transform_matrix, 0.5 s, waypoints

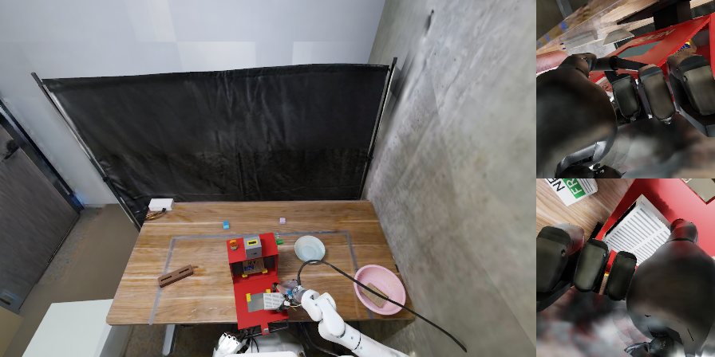R 332 -85 156, -15 39 -91, -99 -8 13, 64, tips -3 -121 247, -4 -201 248, 13 -140 144, 30 -147 140, 45 -146 122. L 223 47 71, 53 -66 -53, 72 3 69, 13, tips -36 147 235, -37 168 234, -17 145 148, 0 151 137, 18 158 128. Camera -85 -9 1340, 71 -4 -71, -5 -100 1
right matrix: 0.020 -0.989 -0.147 0.332 -0.917 -0.077 0.392 -0.085 -0.400 0.127 -0.908 0.156; gripper: 0.064; thumb: -0.003 -0.121 0.247; index: -0.004 -0.201 0.248; middle: 0.013 -0.140 0.144; ring: 0.030 -0.147 0.140; little: 0.045 -0.146 0.122
left matrix: 0.439 0.725 0.531 0.223 0.749 0.030 -0.661 0.047 -0.496 0.688 -0.530 0.071; gripper: 0.013; thumb: -0.036 0.147 0.235; index: -0.037 0.168 0.234; middle: -0.017 0.145 0.148; ring: 0.000 0.151 0.137; little: 0.018 0.158 0.128

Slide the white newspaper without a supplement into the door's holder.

right matrix: 0.114 -0.965 -0.234 0.322 -0.941 -0.181 0.288 -0.030 -0.320 0.188 -0.929 0.149; gripper: 0.021; index: -0.004 -0.200 0.248
left matrix: 0.437 0.720 0.539 0.227 0.752 0.036 -0.658 0.048 -0.493 0.693 -0.526 0.073; gripper: 0.000
